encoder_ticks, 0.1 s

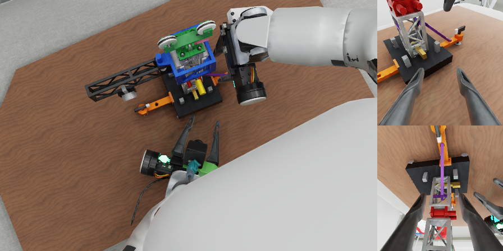R joints -88 -33 109 17 -107 -22 -41, 323 -102 116, 12 24 -96, -97 25 -6, 39. L joints -30 13 -74 23 -36 19 -14, 257 -38 67, 72 -64 -25, -66 -75 -1, 40. Camera 151 45 817, 15 -8 -99, -45 -89 0
1051,1667,3283,2237,829,1802,1586,39,1702,2193,1206,2305,1640,2261,1891,40

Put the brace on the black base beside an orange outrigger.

1043,1660,3281,2225,833,1802,1580,41,1709,2205,1203,2286,1643,2270,1896,41
